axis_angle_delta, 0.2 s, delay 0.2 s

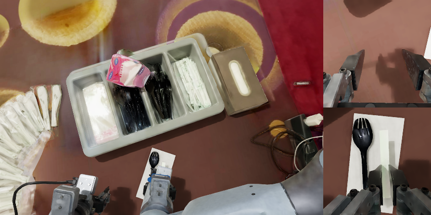R 274 12 65, 27 -11 -96, -35 -94 1, 10. L 290 200 122, 25 -9 -96, -34 -94 0, 49. Camera 330 1 782, 25 -5 -97, -20 -98 0

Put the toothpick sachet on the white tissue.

right position: 0.1 0.3 -0.5; rotation: 0.67 -0.61 0.42 0.4; gripper: 0.0
left position: 0.0 0.1 0.0; rotation: 0.43 -0.44 -0.79 0.1; gripper: 5.0
